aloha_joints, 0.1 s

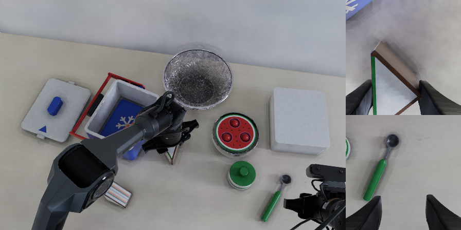R joints 9 67 -39 2 46 -2, 244 -295 147, 33 0 -94, 0 -100 -1, 46. L joints -29 127 -96 -1 59 -67, 385 62 40, 4 -2 -100, 61 -79 4, 46. Camera 8 -3 963, 45 7 -89, 16 -99 0
[-0.505, 2.222, -1.676, -0.011, 1.025, -1.175, 0.46, 0.154, 1.164, -0.682, 0.034, 0.801, -0.030, 0.46]

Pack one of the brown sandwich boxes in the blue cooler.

[-0.505, 2.215, -1.680, -0.010, 1.035, -1.171, 0.40, 0.154, 1.164, -0.682, 0.034, 0.801, -0.030, 0.46]
